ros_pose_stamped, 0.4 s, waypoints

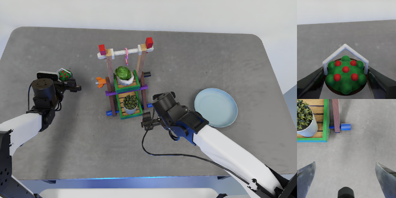R 311 -102 151, 50 12 -86, 23 -97 0, 81. L 488 276 126, 93 -6 -37, -6 -100 0, 56. Camera 3 -1 842, 48 -7 -88, -1 -100 8
right_pose: {position: {x: 0.3110, y: -0.1019, z: 0.1515}, orientation: {x: -0.957, y: -0.114, z: -0.266, w: 0.030}}
right_gripper: {position: 0.0808}
left_pose: {position: {x: 0.4883, y: 0.2761, z: 0.1255}, orientation: {x: 0.828, y: -0.026, z: 0.560, w: 0.018}}
left_gripper: {position: 0.0556}

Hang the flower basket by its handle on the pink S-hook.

right_pose: {position: {x: 0.2669, y: -0.2195, z: 0.1628}, orientation: {x: -0.967, y: -0.106, z: -0.231, w: 0.027}}
right_gripper: {position: 0.0812}
left_pose: {position: {x: 0.4040, y: 0.1912, z: 0.1690}, orientation: {x: 0.829, y: 0.019, z: 0.559, w: -0.012}}
left_gripper: {position: 0.0153}
